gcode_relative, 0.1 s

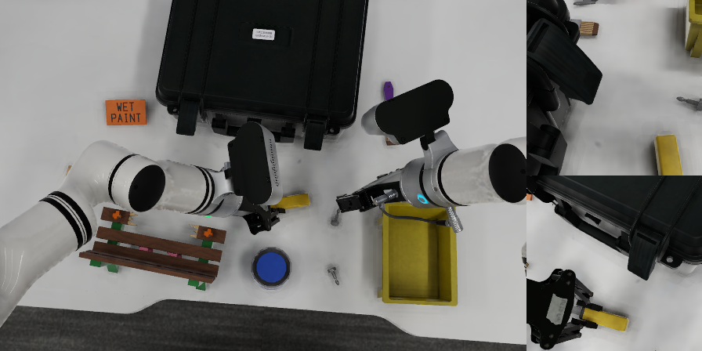R 355 -114 112, 10 32 -94, 54 -81 -22, 61. L 343 6 18, 13 -48 -87, -96 -27 0, 18. Camera 156 3 975, 23 2 -97, 10 -99 0

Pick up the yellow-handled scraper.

T2 G91 G1 X-1.7 Y-2.9 Z6.1 A-1.1 B0.0 C-1.1 S0.0
